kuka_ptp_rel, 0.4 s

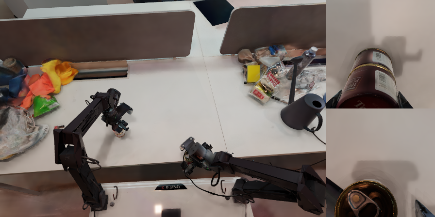R joints 57 65 30 -26 11 15, 169 -110 34, 39 28 -87, 61 -79 2, 87. L joints -11 104 80 -65 -1 30, 328 244 67, -2 1 -100, -65 -76 1, 52. Camera -89 20 911, 52 -1 -85, -5 -100 -2

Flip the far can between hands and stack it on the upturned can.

R: PTP_REL {A1 -0.19, A2 2.05, A3 -0.59, A4 2.62, A5 0.29, A6 0.48}
R: GRIP(67.3)
L: PTP_REL {A1 0.00, A2 0.01, A3 -0.05, A4 0.13, A5 -0.03, A6 -0.05}
L: GRIP(39.7)
